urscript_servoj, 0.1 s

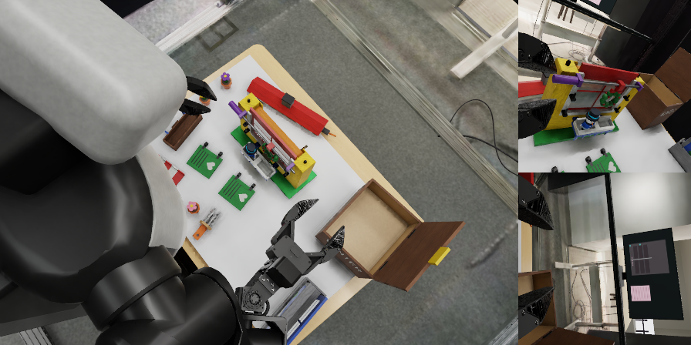R joints 37 -57 33 -119 -27 -32 -40, 316 -233 291, 97 11 -22, 9 -99 -10, 74. L joints 23 76 -36 -116 -19 -9 15, 278 169 217, 56 -69 -45, -68 -8 -73, 33. Camera 117 -236 1142, 15 19 -97, 78 -62 0
servoj([0.6398, -1.0013, 0.5813, -2.0837, -0.4741, -0.5605, -0.7033]) # right
rq_move(50) # right
servoj([0.4070, 1.3205, -0.6344, -2.0227, -0.3388, -0.1506, 0.2552]) # left
rq_move(165) # left

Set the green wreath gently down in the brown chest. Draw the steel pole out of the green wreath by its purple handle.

servoj([0.5890, -0.8949, 0.6335, -2.0696, -0.3993, -0.4684, -0.7274]) # right
rq_move(49) # right
servoj([0.4204, 1.2659, -0.6543, -1.9893, -0.4541, -0.1221, 0.3473]) # left
rq_move(164) # left
